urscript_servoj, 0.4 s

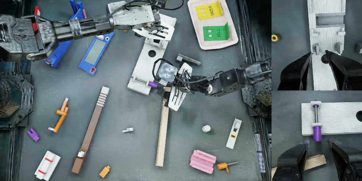R joints 8 2 47 94 -22 -69, 21 -75 48, 28 62 -73, 91 -41 1, 31. L joints 16 37 -25 12 67 -55, 192 -54 76, 24 -12 -96, -39 -92 2, 23. Camera -199 8 874, 24 0 -97, -4 -100 -1
servoj([0.1435, 0.0393, 0.8284, 1.6421, -0.3907, -1.2061]) # right
rq_move(123) # right
servoj([0.2847, 0.6433, -0.4396, 0.2132, 1.1761, -0.9584]) # left
rq_move(159) # left

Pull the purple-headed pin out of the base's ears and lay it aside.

servoj([0.1247, 0.0990, 0.7935, 1.5609, -0.3777, -1.1287]) # right
rq_move(127) # right
servoj([0.2940, 0.6737, -0.4414, 0.2146, 1.1600, -0.9536]) # left
rq_move(162) # left
